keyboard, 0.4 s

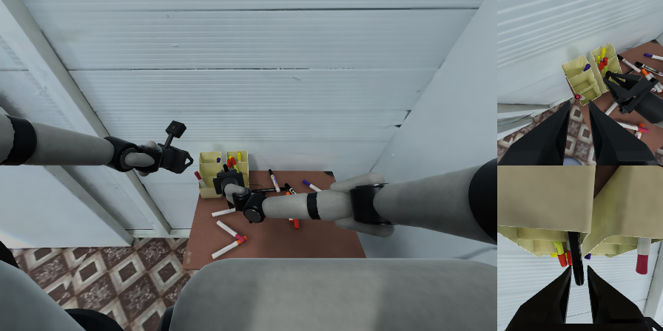R -88 537 490, -21 30 93, -97 7 -24, 26. L -209 441 455, 31 71 64, 90 0 -44, 29. Base. Camera 665, 0 72 70, 100 0 0

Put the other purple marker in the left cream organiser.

R> d1 r39 w5 k2 e5 j3 x1
